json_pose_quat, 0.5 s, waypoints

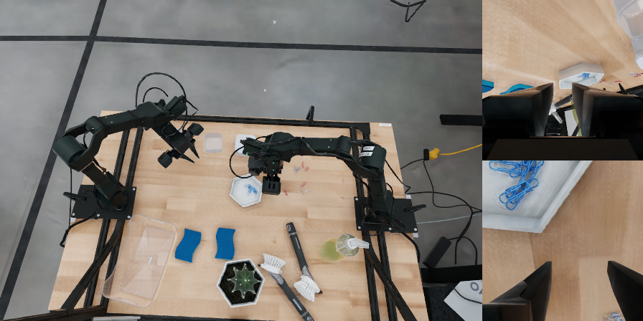R 118 -93 55, -1 -2 -100, 100 -6 -1, 41. L 152 186 101, -37 -60 -71, 76 -64 15, 19. Camera -253 18 1052, 39 0 -92, 5 -100 2
{"right": {"position": [0.118, -0.093, 0.055], "rotation": [0.002, 0.729, 0.684, -0.009], "gripper": 0.041}, "left": {"position": [0.152, 0.186, 0.101], "rotation": [0.223, 0.849, 0.363, -0.311], "gripper": 0.019}}

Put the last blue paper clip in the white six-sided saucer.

{"right": {"position": [0.164, -0.194, 0.025], "rotation": [0.000, 0.667, 0.745, -0.007]}, "left": {"position": [0.152, 0.186, 0.100], "rotation": [0.223, 0.849, 0.363, -0.312], "gripper": 0.020}}
